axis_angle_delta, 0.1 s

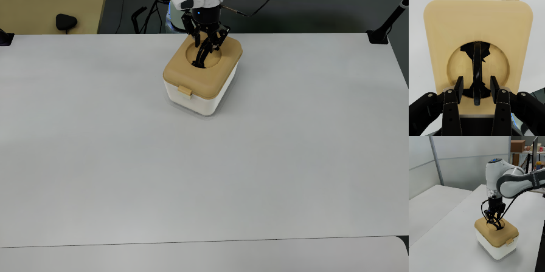R 468 107 214, 0 0 -100, -40 -92 0, 45. Camera 1056 124 852, -41 0 -91, -6 100 2

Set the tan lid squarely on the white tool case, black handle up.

position: -0.1 -0.1 1.0; gripper: 6.0
